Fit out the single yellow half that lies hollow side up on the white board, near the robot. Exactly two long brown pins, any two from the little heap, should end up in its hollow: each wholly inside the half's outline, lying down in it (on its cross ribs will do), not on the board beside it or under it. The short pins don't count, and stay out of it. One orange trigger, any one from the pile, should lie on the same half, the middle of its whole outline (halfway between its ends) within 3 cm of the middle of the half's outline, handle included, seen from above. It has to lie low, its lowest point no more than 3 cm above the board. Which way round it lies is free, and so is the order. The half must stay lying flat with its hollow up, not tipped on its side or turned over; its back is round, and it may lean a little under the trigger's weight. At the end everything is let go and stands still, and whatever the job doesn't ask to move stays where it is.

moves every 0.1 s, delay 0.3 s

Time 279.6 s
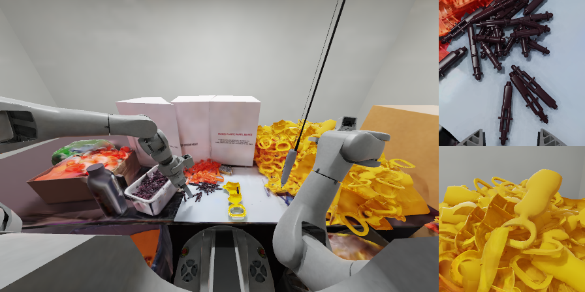C528 R630567391546535582587499451119e538583289 L459631367520597516563500422042e395504304 E500527

L496501498501503499500
L499500498
hold
hold
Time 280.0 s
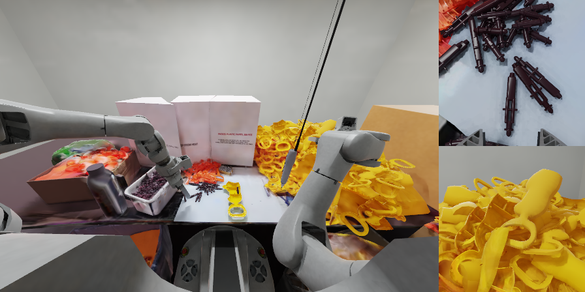C528 R630567391546535582587499451119e538583289 L457632367521596517560501420042e394505302 E500527

hold
hold
hold
hold
hold
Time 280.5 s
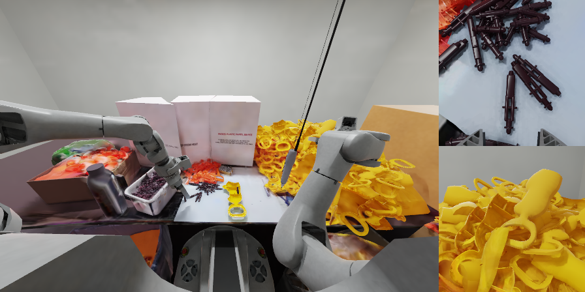C528 R630567391546535582587499451119e538583289 L456632367521596517559501420042e393505302 E500527

L502502501499500502496
L503503503498500503500
L505503502497500503500
L505503503497501503500
L506503502497501503500
L506503502497500503500
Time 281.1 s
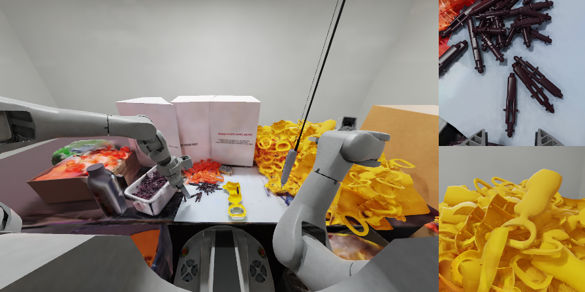C528 R630567391546535582587499451119e538583289 L457633368519597515559501419038e396504305 E500527

L506503502497500503492
L506503502497501503492
L506502501497501503500e520492514
L506502501497500503500e522491514
